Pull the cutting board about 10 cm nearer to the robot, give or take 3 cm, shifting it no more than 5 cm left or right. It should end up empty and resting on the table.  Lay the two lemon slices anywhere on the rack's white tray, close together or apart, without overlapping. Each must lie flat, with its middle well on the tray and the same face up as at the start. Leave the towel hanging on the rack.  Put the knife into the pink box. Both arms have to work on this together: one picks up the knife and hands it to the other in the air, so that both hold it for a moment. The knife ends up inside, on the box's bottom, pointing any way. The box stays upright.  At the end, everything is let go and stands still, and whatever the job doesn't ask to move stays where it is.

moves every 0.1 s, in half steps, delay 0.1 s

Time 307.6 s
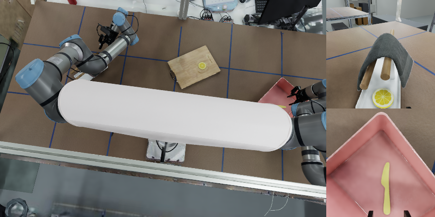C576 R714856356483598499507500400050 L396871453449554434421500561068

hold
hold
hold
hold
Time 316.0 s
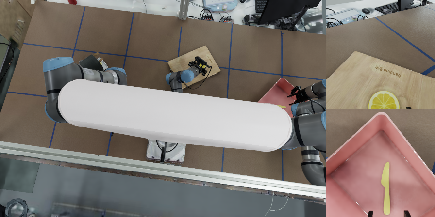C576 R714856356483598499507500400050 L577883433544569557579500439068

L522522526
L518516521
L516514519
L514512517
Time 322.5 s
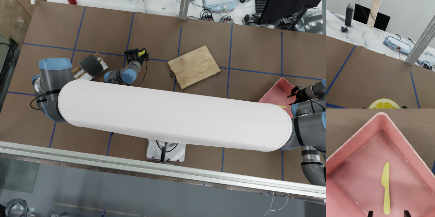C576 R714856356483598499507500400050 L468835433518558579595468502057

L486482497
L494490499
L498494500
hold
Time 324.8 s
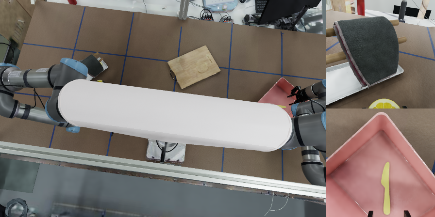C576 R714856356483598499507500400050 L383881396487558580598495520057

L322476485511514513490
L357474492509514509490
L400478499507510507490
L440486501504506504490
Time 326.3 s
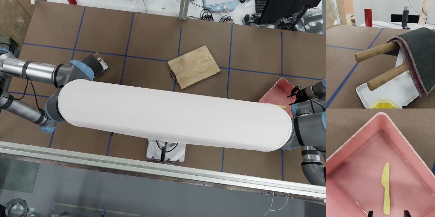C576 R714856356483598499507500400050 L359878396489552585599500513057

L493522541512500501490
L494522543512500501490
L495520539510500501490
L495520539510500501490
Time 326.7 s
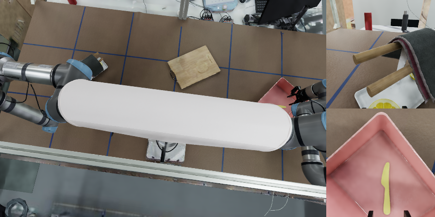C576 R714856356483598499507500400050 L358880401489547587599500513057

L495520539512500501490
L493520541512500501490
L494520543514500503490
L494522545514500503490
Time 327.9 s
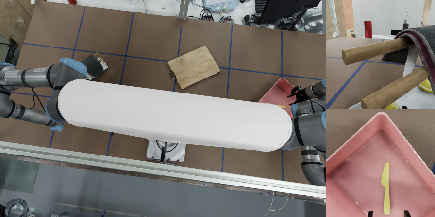C576 R714856356483598499507500400050 L356887413488538592599500513057

L500504502500500500511
L500504502500500500511
L500502502500500500511
L500502500500500500507
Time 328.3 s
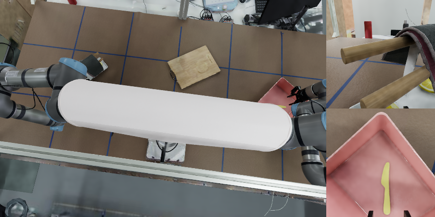C576 R714856356483598499507500400050 L356887413488538592599500513068

hold
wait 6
L503492494
L503482486
L503480488
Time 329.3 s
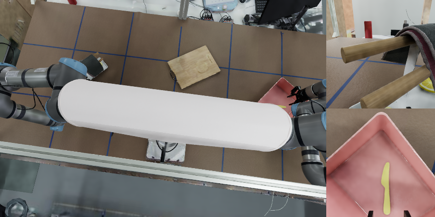C576 R714856356483598499507500400050 L356887412488538592599500513068

L502478478496500498500
L502480472494500499500
L503480464490500499500
L501486470492500499500
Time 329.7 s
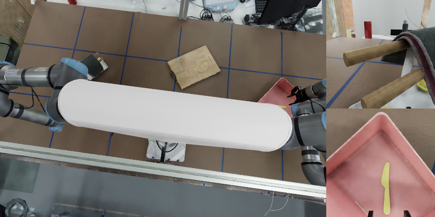C576 R714856356483598499507500400050 L357885410488539591599500513068

L501486466490500499500
L503486464490500499500
L503486462488500499500
L503486460488500499500
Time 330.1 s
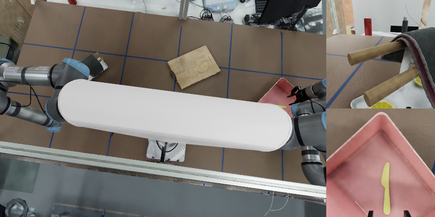C576 R714856356483598499507500400050 L357883405489543590599500512068

L503486462488500499500
L503488464490500499500
L501488468490500499500
L501480470492500499500
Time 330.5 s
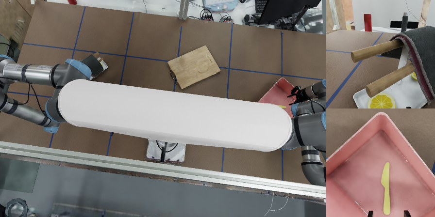C576 R714856356483598499507500400050 L358882401489547587599500512068

L502474472492500499500
L502466472492500499500
L502462472492500499500
L502460472492500499500
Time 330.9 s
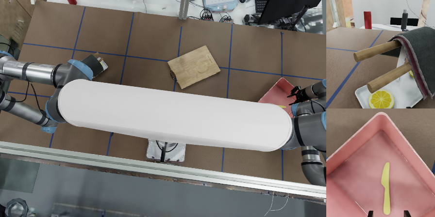C576 R714856356483598499507500400050 L358879397490550586599500512068

L502466478492500499500
L501474484
L499484490
L500490496
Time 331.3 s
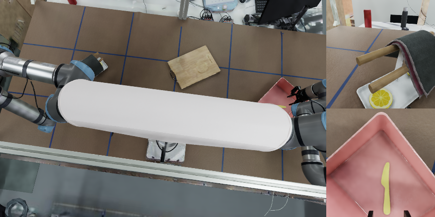C576 R714856356483598499507500400050 L359875395490553584599500512068

L500494498
hold
hold
hold
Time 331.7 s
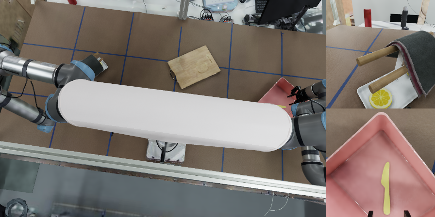C576 R714856356483598499507500400050 L359875394490553584599499512068

hold
hold
hold
hold
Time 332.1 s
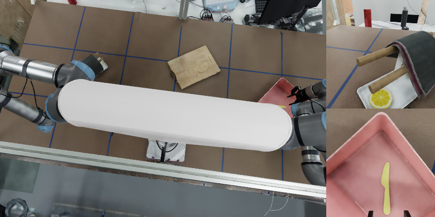C576 R714856356483598499507500400050 L359875394490553584599500512068

hold
hold
hold
hold
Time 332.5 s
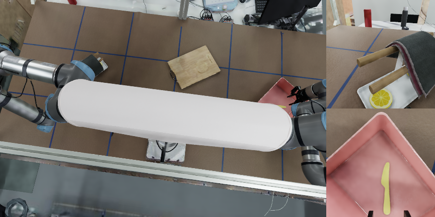C576 R714856356483598499507500400050 L358875394490553584599500512068

hold
hold
hold
hold
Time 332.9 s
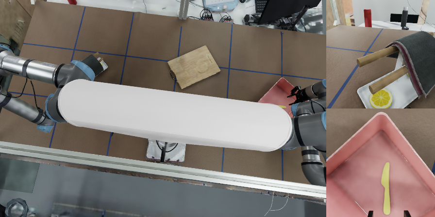C576 R714856356483598499507500400050 L358875394490553584599500512068

done
